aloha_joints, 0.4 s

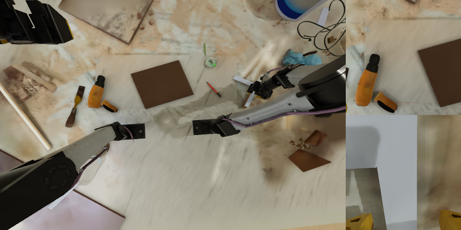R joints -55 125 65 -26 12 -23, 182 -555 42, -12 -18 -98, -53 -82 22, 52. L joints 13 77 98 -83 7 12, 276 281 433, 49 0 -87, -1 -100 0, 94. Camera 52 -3 674, 4 -4 -100, -6 -100 4
[0.232, 1.342, 1.712, -1.447, 0.114, 0.211, 1.00, -0.965, 2.182, 1.142, -0.447, 0.207, -0.401, 0.55]

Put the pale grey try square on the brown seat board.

[0.232, 1.342, 1.712, -1.447, 0.114, 0.211, 1.00, -0.970, 2.223, 1.118, -0.378, 0.202, -0.419, 0.55]
